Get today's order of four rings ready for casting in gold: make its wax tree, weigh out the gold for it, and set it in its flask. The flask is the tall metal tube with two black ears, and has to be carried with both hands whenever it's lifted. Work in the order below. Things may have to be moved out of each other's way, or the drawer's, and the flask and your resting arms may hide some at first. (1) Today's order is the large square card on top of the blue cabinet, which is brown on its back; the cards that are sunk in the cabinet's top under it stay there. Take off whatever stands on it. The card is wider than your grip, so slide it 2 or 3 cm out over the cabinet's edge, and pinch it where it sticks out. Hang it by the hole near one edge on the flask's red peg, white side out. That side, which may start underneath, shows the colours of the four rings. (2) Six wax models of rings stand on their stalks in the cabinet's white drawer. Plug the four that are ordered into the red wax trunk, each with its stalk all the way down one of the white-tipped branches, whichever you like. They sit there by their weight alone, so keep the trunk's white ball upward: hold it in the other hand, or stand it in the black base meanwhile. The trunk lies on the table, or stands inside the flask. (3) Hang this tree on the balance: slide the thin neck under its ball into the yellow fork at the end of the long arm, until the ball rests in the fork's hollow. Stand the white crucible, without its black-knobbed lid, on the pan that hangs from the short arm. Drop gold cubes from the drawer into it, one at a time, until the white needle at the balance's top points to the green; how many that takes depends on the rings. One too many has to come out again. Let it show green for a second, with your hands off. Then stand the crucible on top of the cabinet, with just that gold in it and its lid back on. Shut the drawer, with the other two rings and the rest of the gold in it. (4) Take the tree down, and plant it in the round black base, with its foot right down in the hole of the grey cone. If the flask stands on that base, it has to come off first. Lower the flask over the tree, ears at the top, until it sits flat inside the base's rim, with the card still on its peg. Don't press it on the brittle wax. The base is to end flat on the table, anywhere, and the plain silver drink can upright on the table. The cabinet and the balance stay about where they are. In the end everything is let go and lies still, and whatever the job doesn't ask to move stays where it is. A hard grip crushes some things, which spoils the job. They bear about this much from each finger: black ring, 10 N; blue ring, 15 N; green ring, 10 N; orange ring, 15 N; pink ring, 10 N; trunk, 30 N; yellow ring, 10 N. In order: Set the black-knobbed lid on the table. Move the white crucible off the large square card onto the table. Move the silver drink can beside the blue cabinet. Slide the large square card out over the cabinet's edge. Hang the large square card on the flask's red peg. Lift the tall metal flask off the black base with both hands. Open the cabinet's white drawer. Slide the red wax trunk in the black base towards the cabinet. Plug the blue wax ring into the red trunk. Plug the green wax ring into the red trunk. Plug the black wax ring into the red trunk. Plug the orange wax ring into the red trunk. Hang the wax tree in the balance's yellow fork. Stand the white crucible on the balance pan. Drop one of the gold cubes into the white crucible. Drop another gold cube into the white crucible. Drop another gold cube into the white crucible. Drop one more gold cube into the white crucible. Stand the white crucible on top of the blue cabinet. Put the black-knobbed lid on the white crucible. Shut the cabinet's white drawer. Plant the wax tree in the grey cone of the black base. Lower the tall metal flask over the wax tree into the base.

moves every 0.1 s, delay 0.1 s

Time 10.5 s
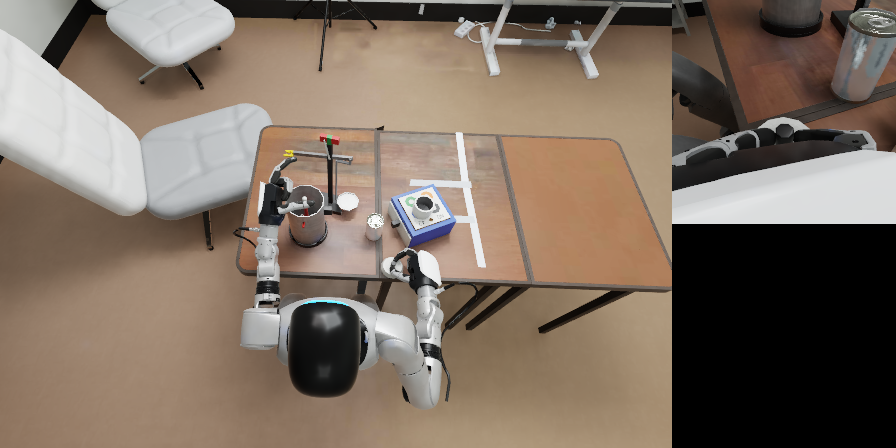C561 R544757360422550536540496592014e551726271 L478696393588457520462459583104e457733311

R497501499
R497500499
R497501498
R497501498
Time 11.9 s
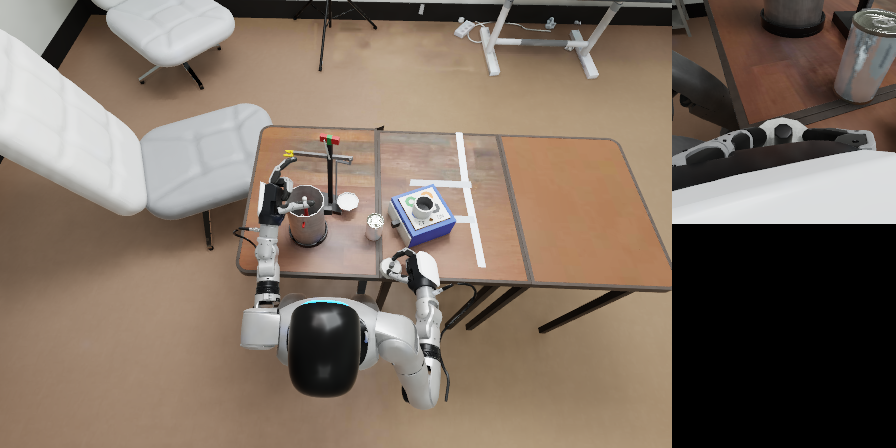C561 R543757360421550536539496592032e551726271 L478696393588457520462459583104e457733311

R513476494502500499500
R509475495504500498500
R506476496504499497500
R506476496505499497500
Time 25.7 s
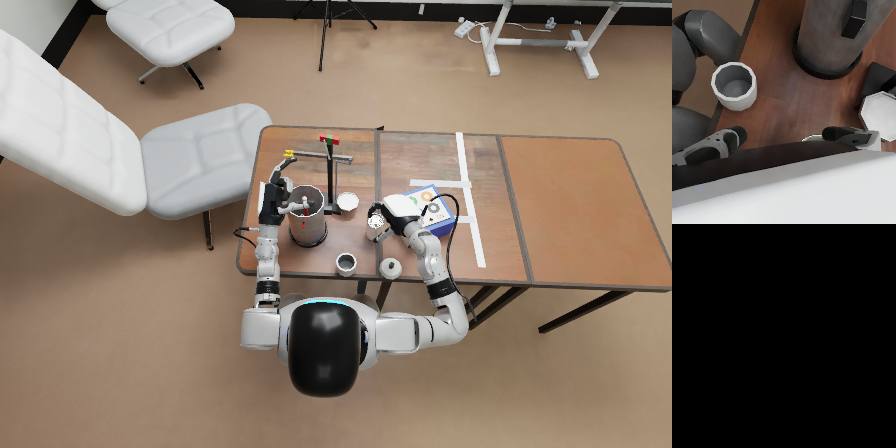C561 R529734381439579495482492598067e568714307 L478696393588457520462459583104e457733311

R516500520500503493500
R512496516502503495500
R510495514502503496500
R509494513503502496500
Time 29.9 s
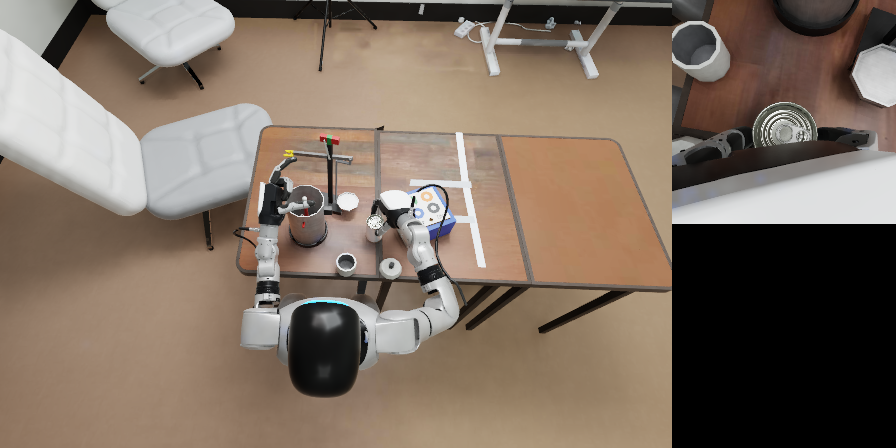C561 R531743389451587493486500599052e565714315 L478696393588457520462459583104e457733311

R505472492504498501490
R508473484503497501490
R511471476504496502490
R511472471503496502490
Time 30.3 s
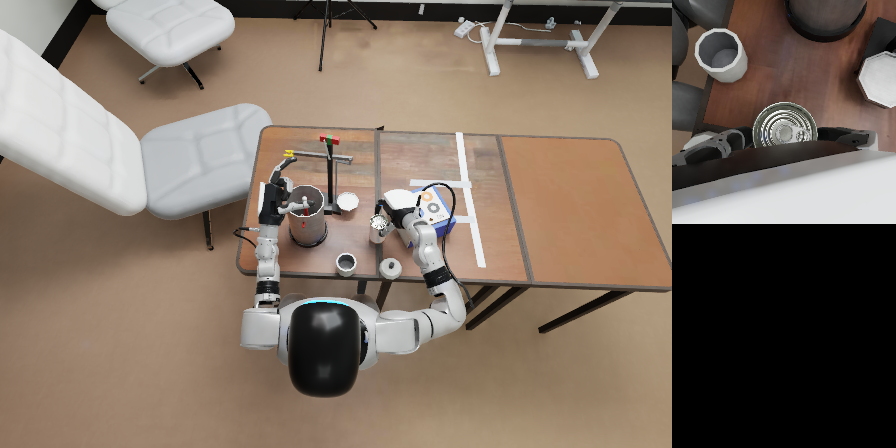C561 R533737384452587493484500599052e568712312 L478696393588457520462459583104e457733311

R510473478504497502490
R512475479504499502490
R517478477504500502490
R515482483504501501490
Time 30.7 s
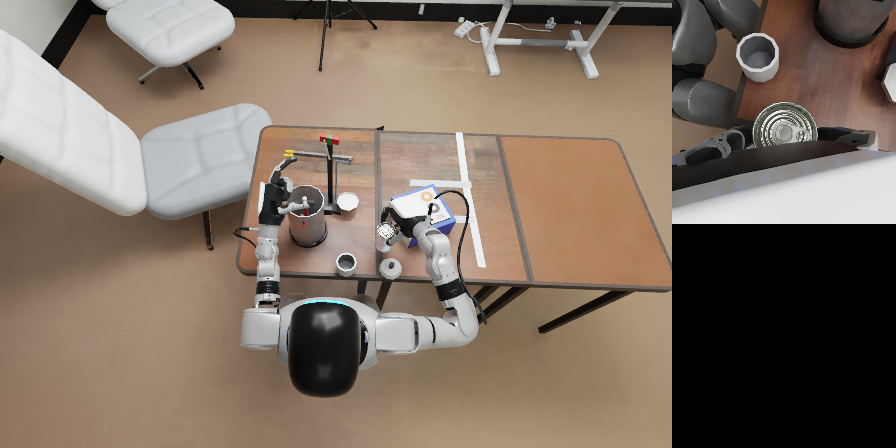C561 R538732374451587491482500598052e572709303 L478696393588457520462459583104e457733311

R517482484505502501490
R522485482504504501490
R523487483504504500490
R524486489504506500490
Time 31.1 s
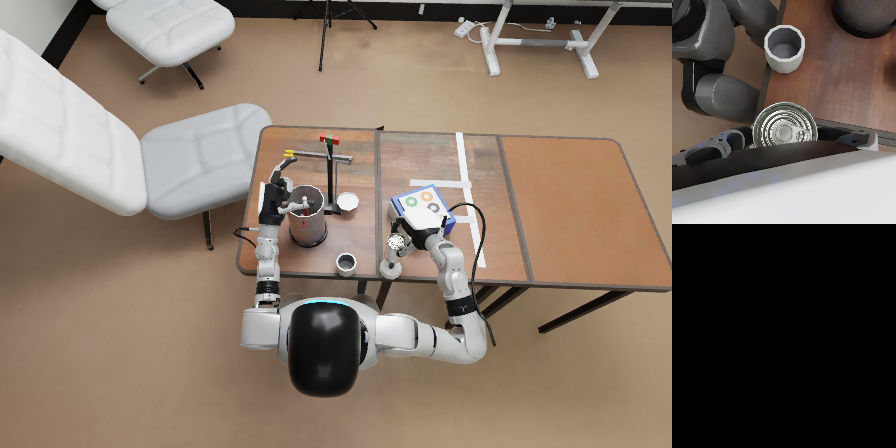C561 R544730365450586492485500599052e574708293 L478696393588457520462459583104e457733311

R526490490503507500490
R531494493503509500490
R533497497503510500490
R537500504503512500490
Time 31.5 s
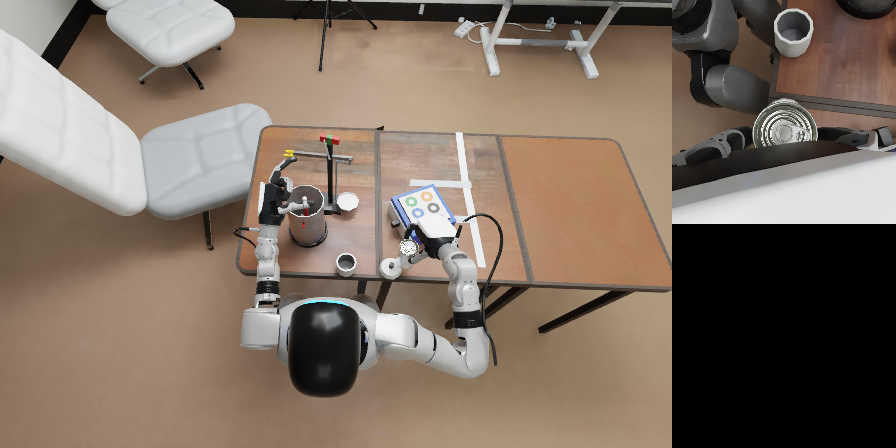C561 R553729361450587497492499600052e573708286 L478696393588457520462459583104e457733311

R541502508503514500490
R544504512503515500490
R545504514503515500490
R539504513502513500490
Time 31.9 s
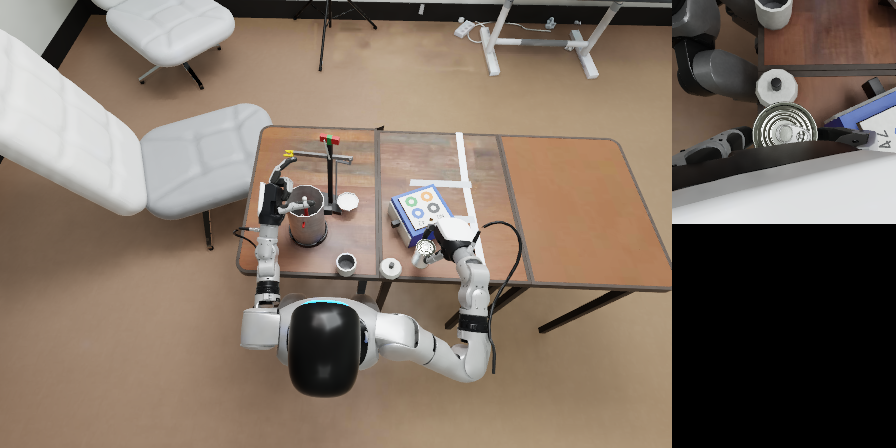C561 R565731362450587505507498600052e573709284 L478696393588457520462459583104e457733311

R537505514502513500490
R539507514501513500490
R537506513502512499490
R537506512502512499490
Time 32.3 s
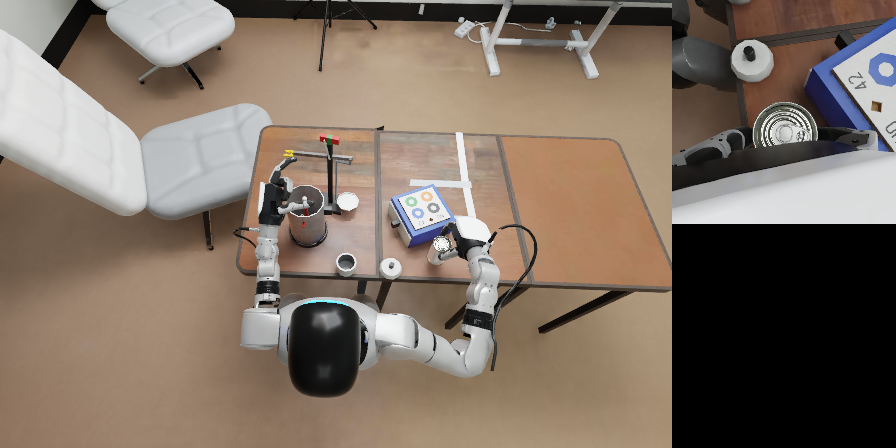C561 R578735366451586513522498598052e573709287 L478696393588457520462459583104e457733311

R534507511501511500490
R526504508501509500490
R522503506501507499490
R520502506502507499490
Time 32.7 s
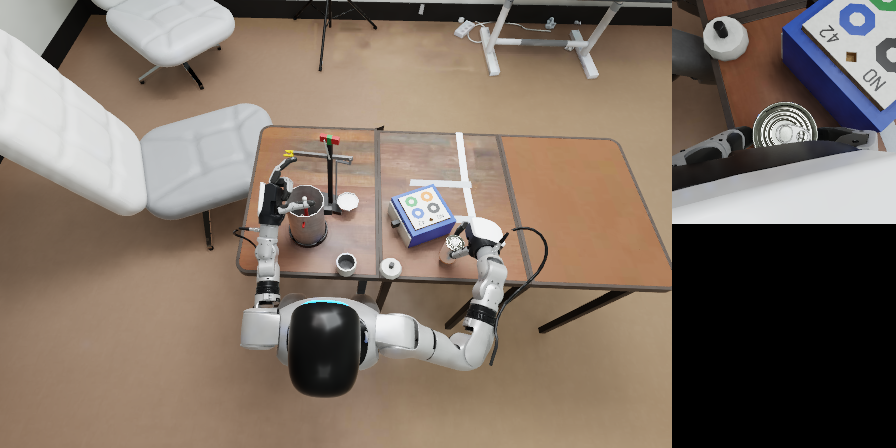C561 R587738369453586517533499595052e573709290 L478696393588457520462459583104e457733311

R516500506502505499490
R512501504502503499490
R508501503502502499490
R506501504503502499490
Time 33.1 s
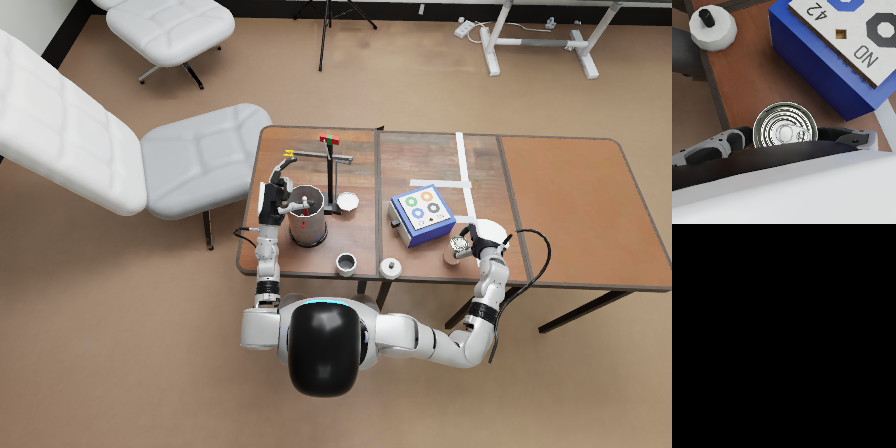C561 R591741369453586519537500593052e573709292 L478696393588457520462459583104e457733311

R504502504503501499490
R504502504503501499490
R504502503
R503499503
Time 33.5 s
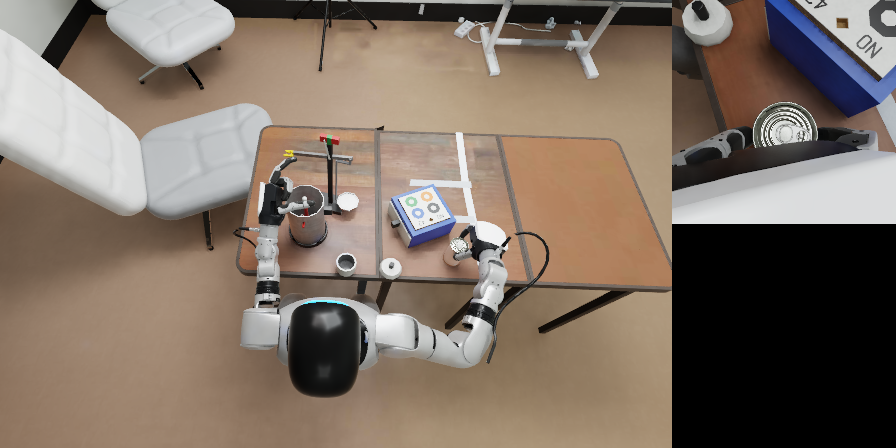C561 R592744370454586520538499593052e573710292 L478696393588457520462459583104e457733311

R503500503
R503503502
R503503501
R502502499
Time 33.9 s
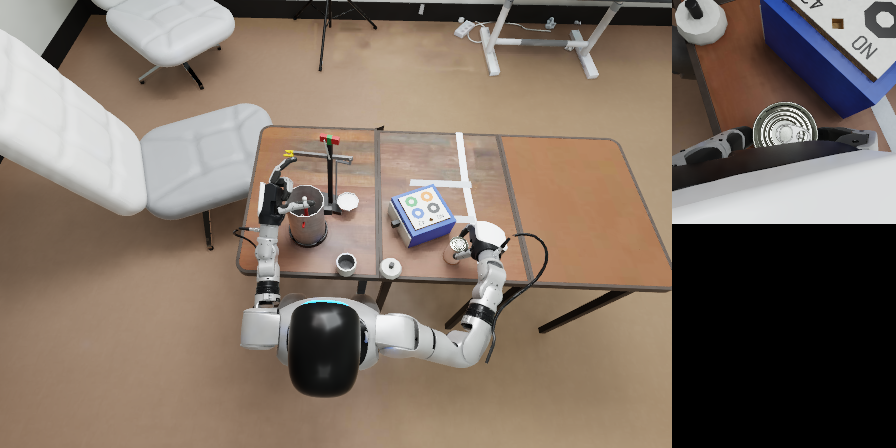C561 R592744371454586522538496593052e572711292 L478696393588457520462459583104e457733311

R503502498
R503502498
R503502498
R502502498
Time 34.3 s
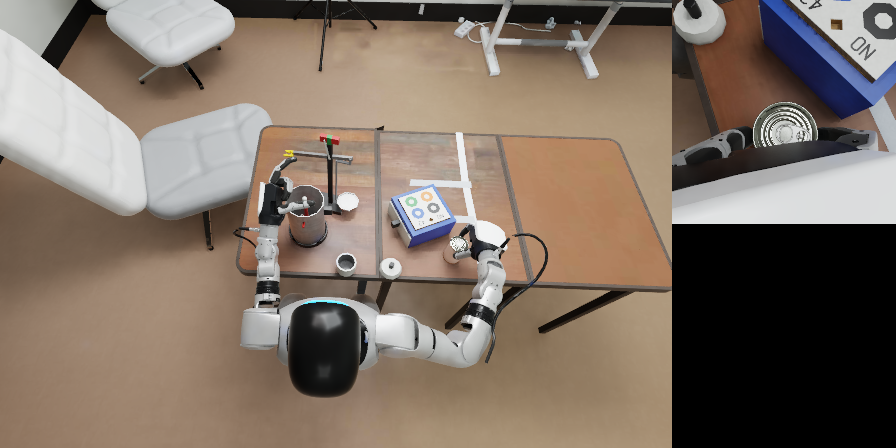C561 R592744371454586523538496593052e572711292 L478696393588457520462459583104e457733311

R502502498
R502502498
R502502498
R501501498
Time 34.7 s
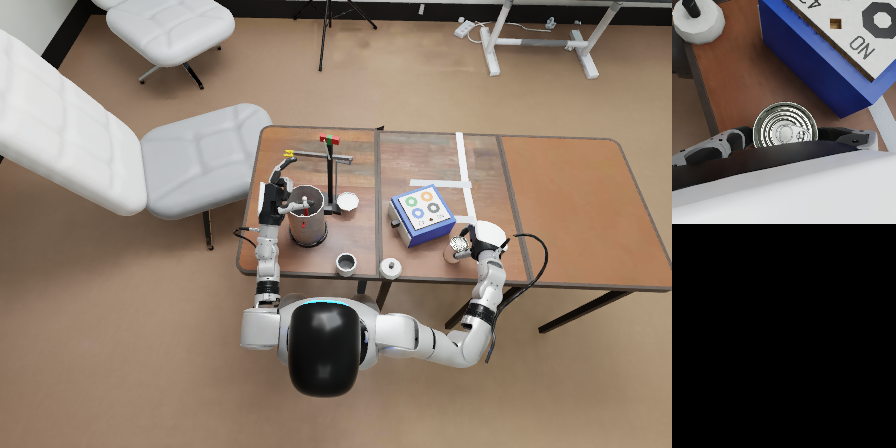C561 R592744371455586523538495592052e572711292 L478696393588457520462459583104e457733311

R501501499
R501502499
R500502499
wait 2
R500500499499500500527
R500499500500500500527
R506489497500500500514
R512471499504500499505
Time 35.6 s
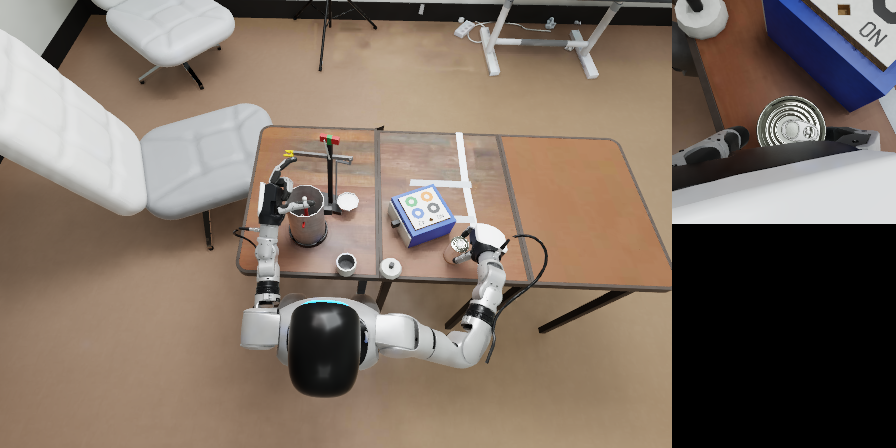C561 R593746369455587520539499592063e573711292 L478696393588457520462459583104e457733311

R513466500504499500500
R510467502505499501500
R503471507504499501500
R497474511503498502500
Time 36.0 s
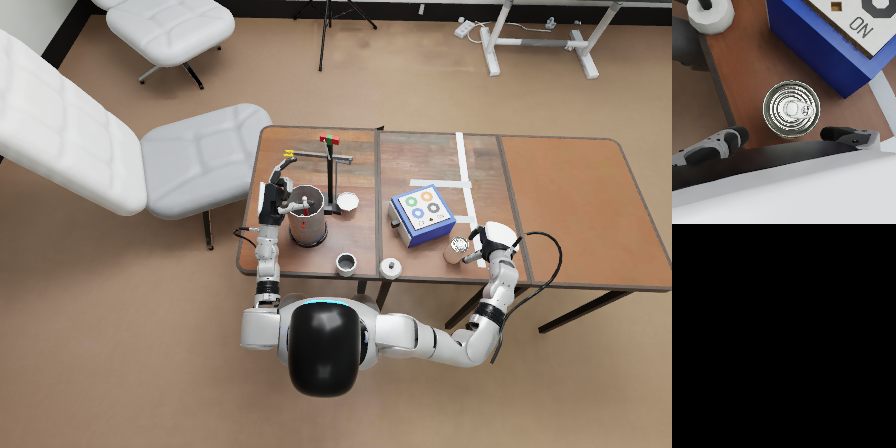C561 R597740367455588519539500592063e574707292 L478696393588457520462459583104e457733311

R491475517502498502500
R487479519501497502500
R482483523501496501500
R478484527502495500500
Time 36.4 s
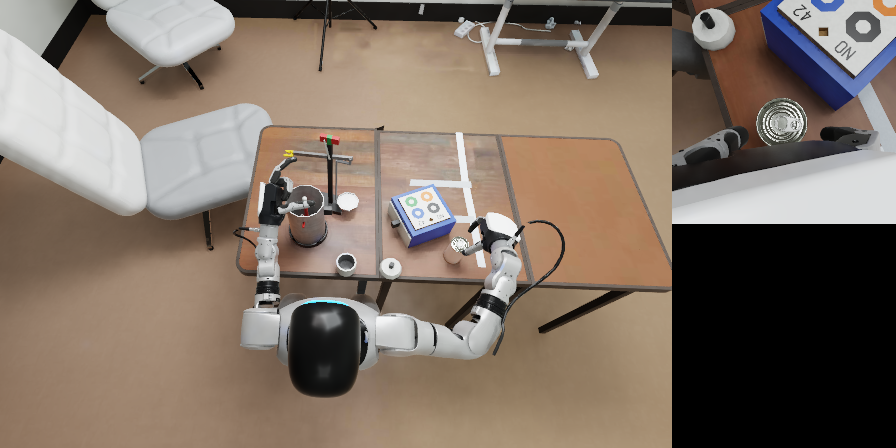C561 R595734371453587517538503593063e575704296 L478696393588457520462459583104e457733311

R476487530502495498500
R474490533503494496500
R471494534502493496500
R480495524502495497500
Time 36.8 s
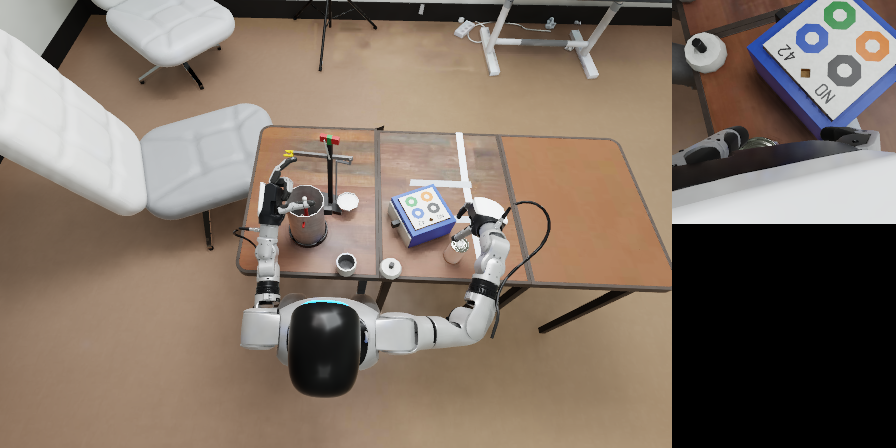C561 R587731381453587514532502595064e574704304 L478696393588457520462459583104e457733311

R482493525503496495500
R478496528502496495500
R471495535502494494500
R481495525502496496500
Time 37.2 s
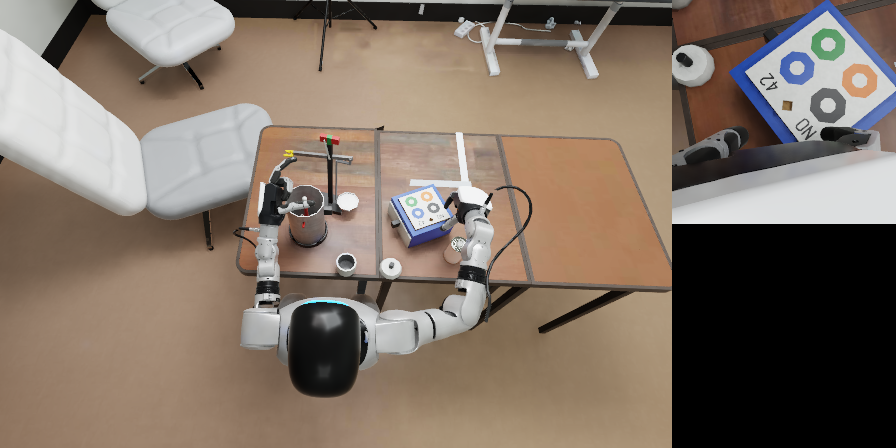C561 R579732390457589511527502596064e572704311 L478696393588457520462459583104e457733311

R484499521502497495500
R484498521503497495500
R481497524503496495500
R486494521503497495500
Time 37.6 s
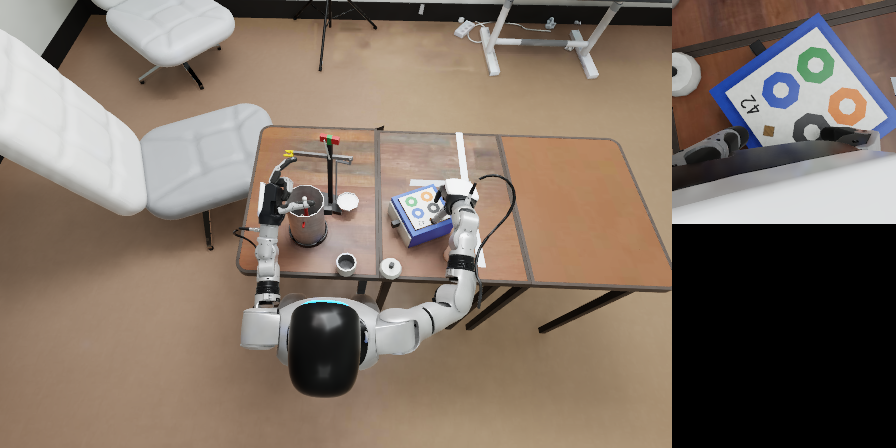C561 R574734396461592508524503597064e569704318 L478696393588457520462459583104e457733311

R489493516504497496500
R490493514504498497500
R489491515505497497500
R488491516505497498500
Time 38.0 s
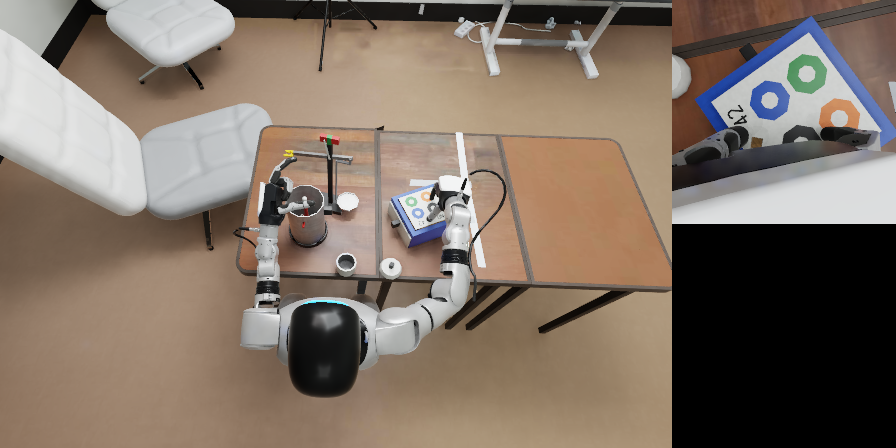C561 R572736399464593506523503597064e567704321 L478696393588457520462459583104e457733311

R490491515504497497500
R489490515505497497500
R489490515505497497500
R490490513505498498500
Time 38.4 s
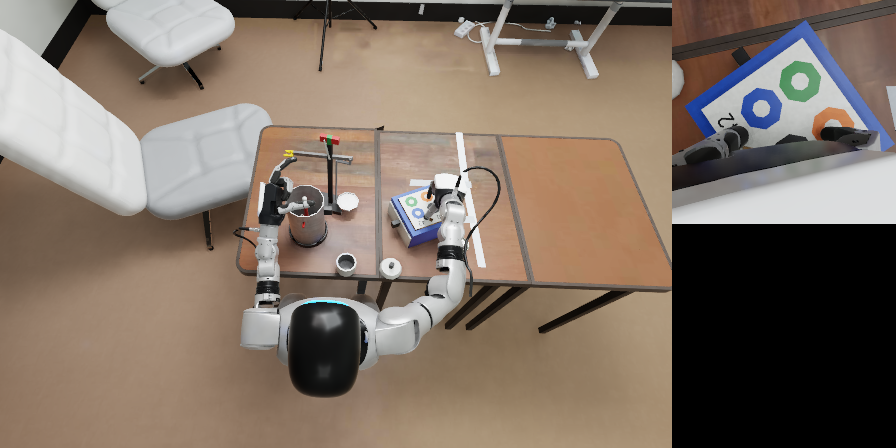C561 R570737401466594505523503597064e565704323 L478696393588457520462459583104e457733311

R491488512505498499500
R493487510505498499500
R493487510505497499500
R493486510505497499500
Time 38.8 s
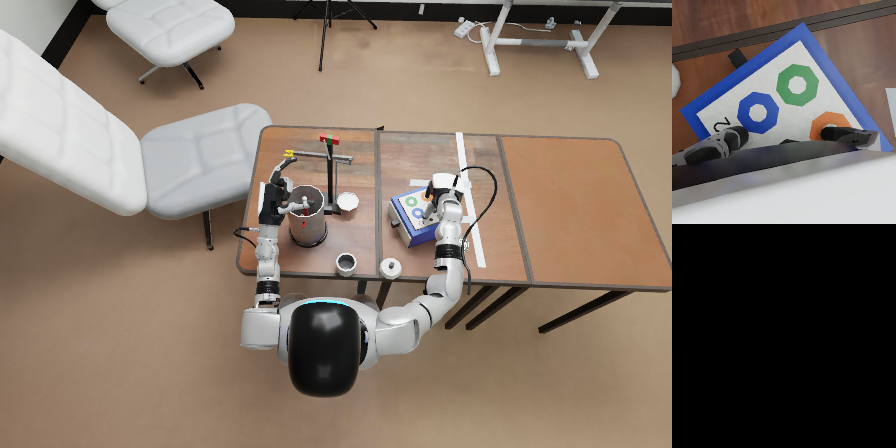C561 R570738402467594505523503597064e564704324 L478696393588457520462459583104e457733311

R493486509505497499500
R494490507504498499500
R496493504
R498495503
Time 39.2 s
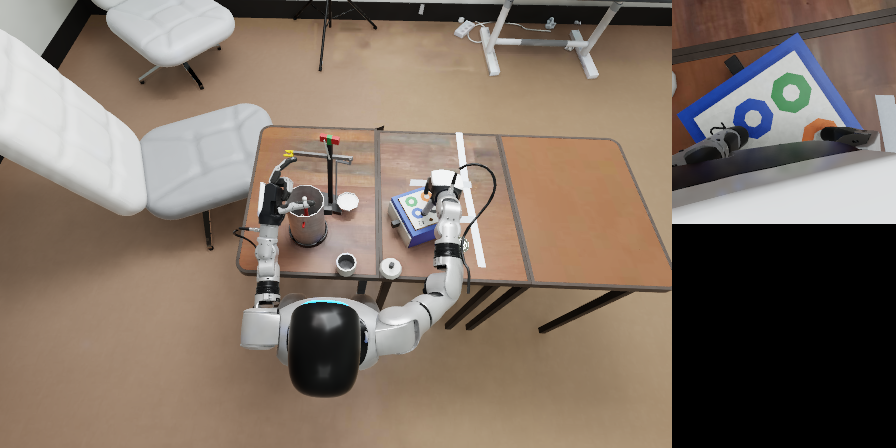C561 R568736404467594507521500598064e564704325 L478696393588457520462459583104e457733311

R499497501
hold
hold
hold
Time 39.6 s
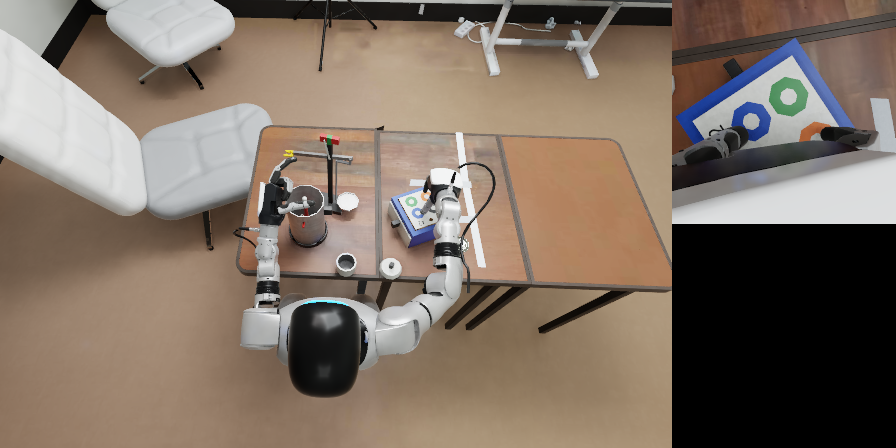C561 R568735405468594508520498598064e564704325 L478696393588457520462459583104e457733311

hold
R501506500
R501512500
R502516500
R501519499499500501500
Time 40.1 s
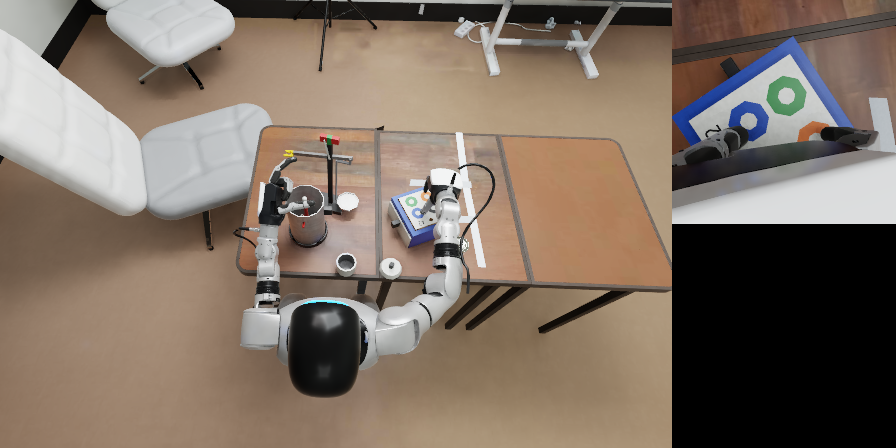C561 R568736405468594509521497598064e564704325 L478696393588457520462459583104e457733311

R501514499
R500509498
R499508497
R499508497
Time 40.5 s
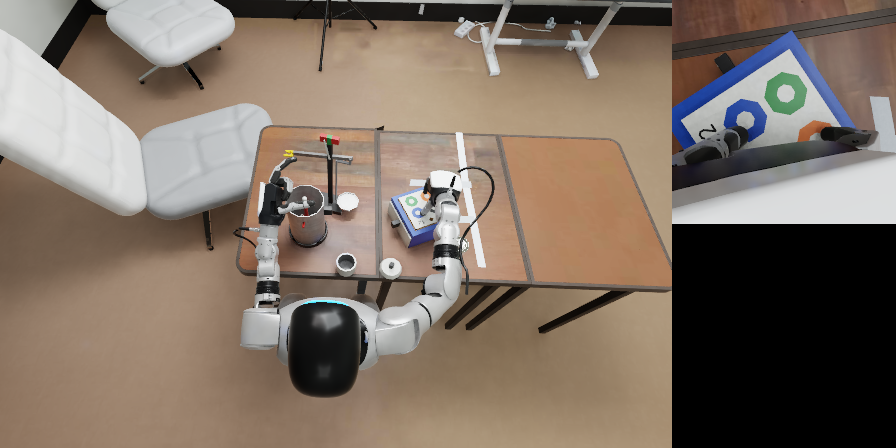C561 R568738406468594510521496598064e564705324 L478696393588457520462459583104e457733311

R499508497
R499508497
R500508492
R501507487
R500507483
R501508480496500501500
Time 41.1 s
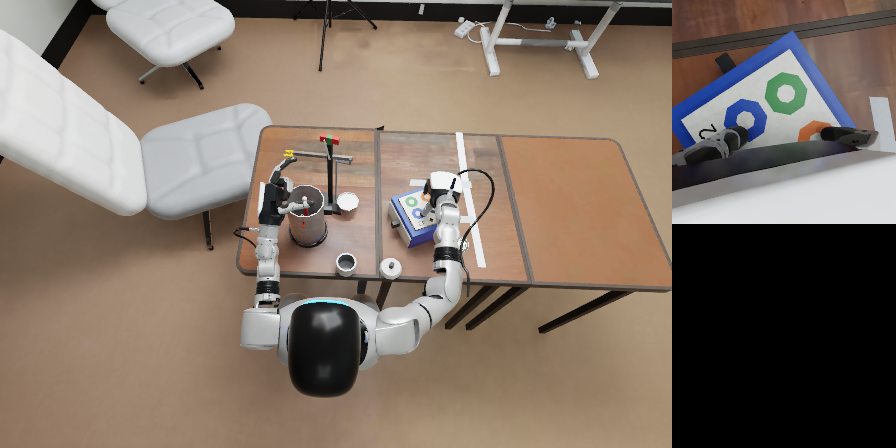C561 R569738404468594512520495598064e564706322 L478696393588457520462459583104e457733311

R502506481497500501500
R503507480496500500500
R503506480496500500500
R503506480496501501500
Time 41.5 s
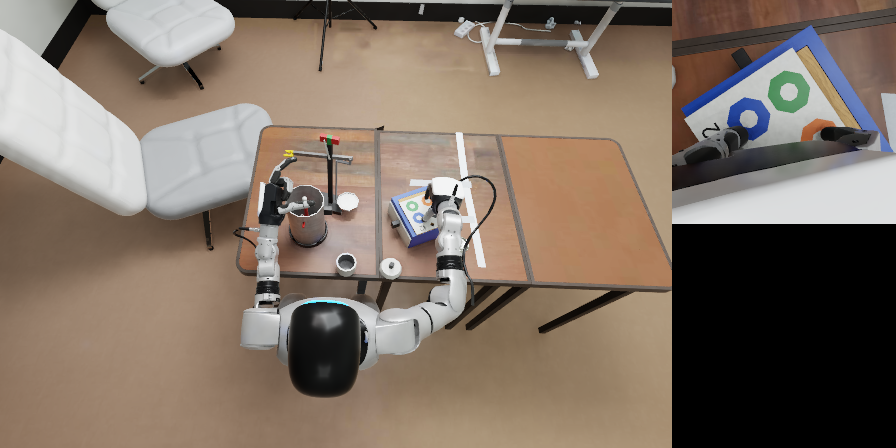C561 R569738400468594512520494598064e567708318 L478696393588457520462459583104e457733311

R502507485496501501500
R502505487497501501500
R502506486496500500500
R502506485497500500500
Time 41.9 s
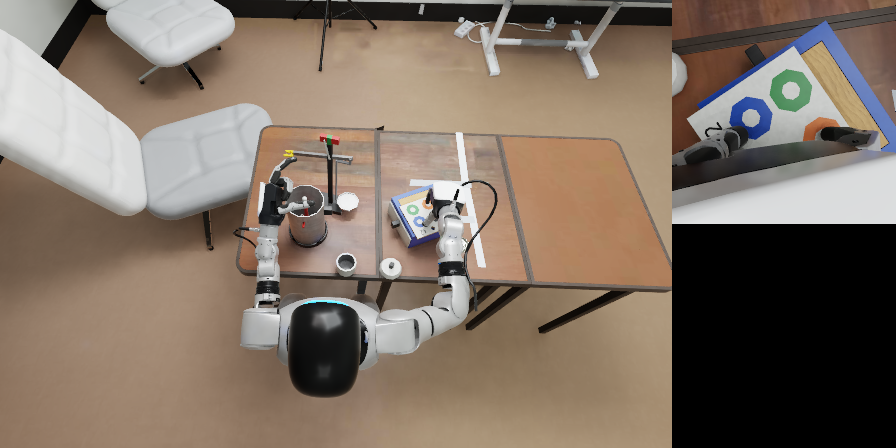C561 R569738396467594512520495598064e568709314 L478696393588457520462459583104e457733311

R502506486497500501500
R503506486497501501500
R503506486496501501500
R503506488497501500500
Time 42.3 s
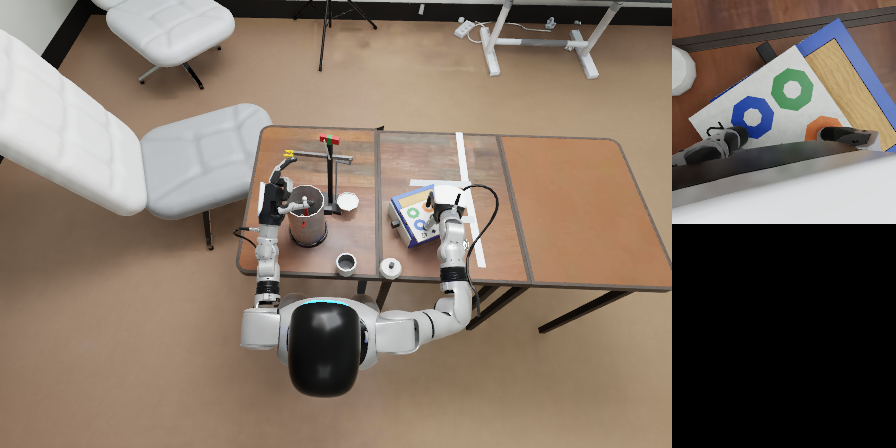C561 R569738393467594512520495598064e569710311 L478696393588457520462459583104e457733311

R502506490496501500500
R502505493497501500500
R502506494497500500500
R502506495
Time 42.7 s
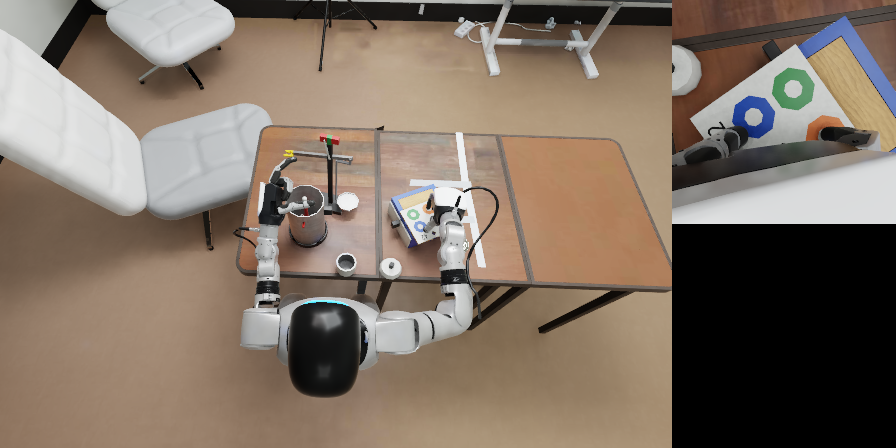C561 R569738391467594511521495598064e570710310 L478696393588457520462459583104e457733311

R503506495497500500500
R503506495497501501500
R503505495497501501500
R502504496
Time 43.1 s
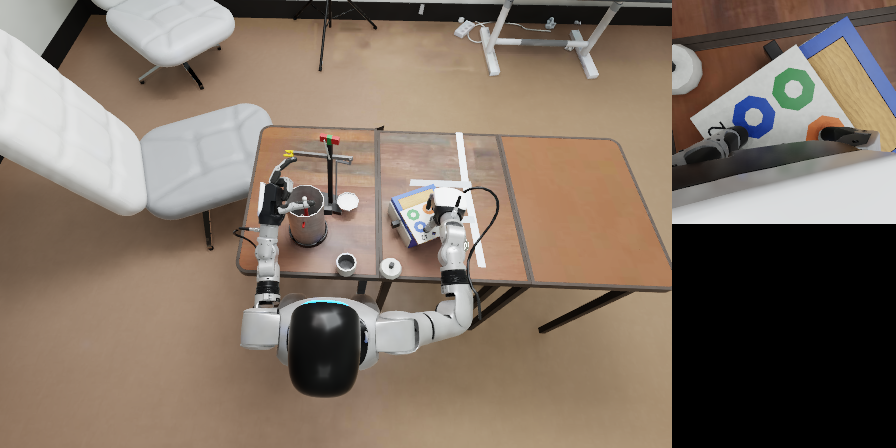C561 R569738391467594511520495598064e570710310 L478696393588457520462459583104e457733311

R502505497
R502504497
R502504497
R502504498
R502504498
R502504498
R502504497
R502504497
R501504498
R501504498
R502504498
R501492498499500500500
R501480499500500500500
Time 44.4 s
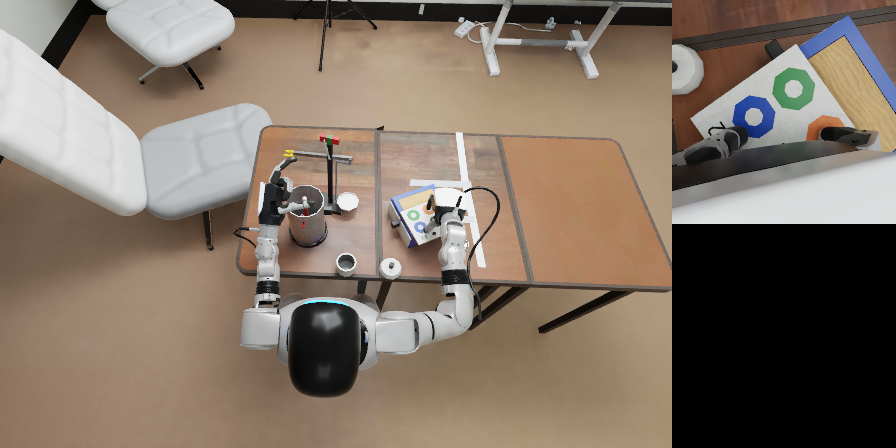C561 R570739391467594510520496598064e570710310 L478696393588457520462459583104e457733311

R500478497504499499492
R500474500510498499492
R500470502516497497500
R500469502519497496500
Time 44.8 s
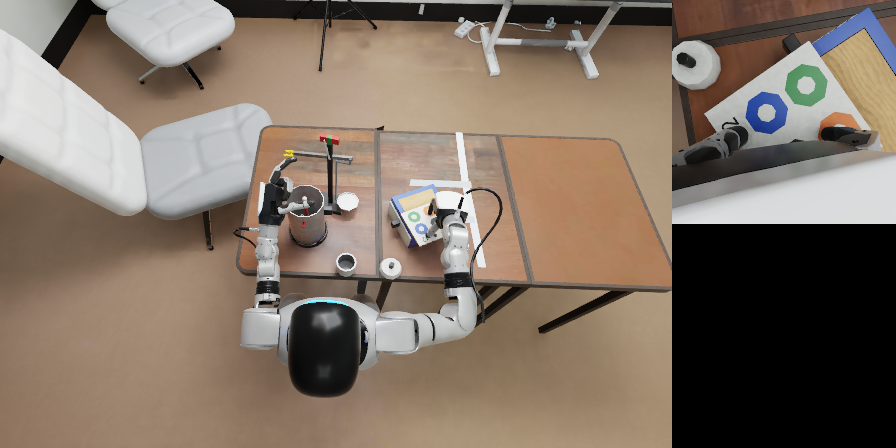C561 R570738386467594507519499598064e571709307 L478696393588457520462459583104e457733311

R500469500522497494500
R501466500525496493500
R502467498527497491489
R502466497529497490489
